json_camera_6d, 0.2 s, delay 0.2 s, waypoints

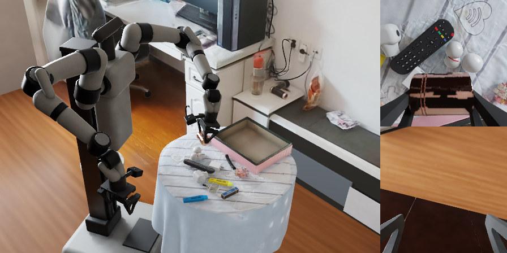R -238 271 1498, -1 82 57, 84 32 -44, 89. L 62 47 1902, -21 84 50, -32 -54 78, 57. Camera 1249, 0 -83 -56
{"right": {"position": [-0.238, 0.271, 1.498], "rotation": [0.544, -0.471, 0.695, 0.839, 0.317, -0.442], "gripper": 0.089}, "left": {"position": [0.062, 0.047, 1.902], "rotation": [-0.921, -0.006, -0.389, -0.324, -0.540, 0.777], "gripper": 0.057}}

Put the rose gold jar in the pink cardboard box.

{"right": {"position": [-0.238, 0.271, 1.497], "rotation": [0.535, -0.467, 0.704, 0.844, 0.315, -0.433], "gripper": 0.089}, "left": {"position": [0.109, 0.026, 1.940], "rotation": [-0.866, 0.063, -0.496, -0.458, -0.498, 0.737], "gripper": 0.046}}
